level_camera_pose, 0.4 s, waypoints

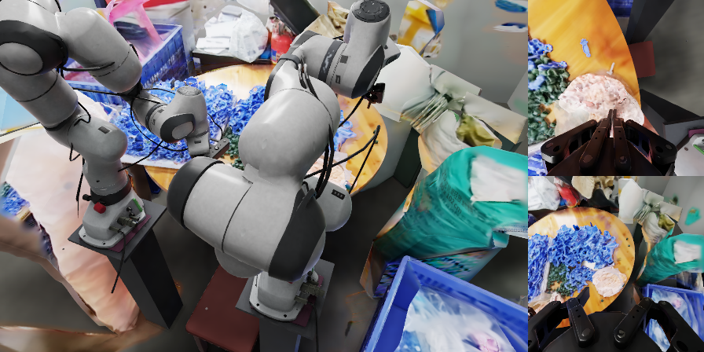R 252 512 811, 16 87 47, 93 2 -36, 88. L -219 846 846, -1 100 -1, -53 -1 -85, 4. Camera 920, 0 71 71, 100 0 0
R563628453516587547593502464088 L445712461499600499447499415004

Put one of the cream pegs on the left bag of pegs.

L445712462500600499447499415000
